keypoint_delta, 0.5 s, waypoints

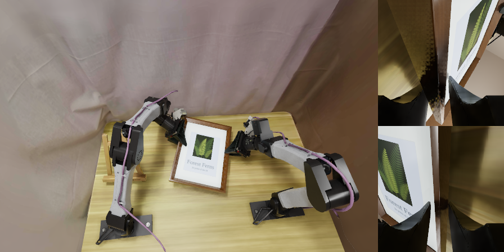R 162 863 373, -63 71 32, 71 69 -15, 23. L -48 850 410, 70 66 -28, 65 -75 -12, 24. Camera 917, -2 86 51, 100 3 0

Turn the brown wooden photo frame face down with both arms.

R499497500515512501482481508 L498504500480524501510487495
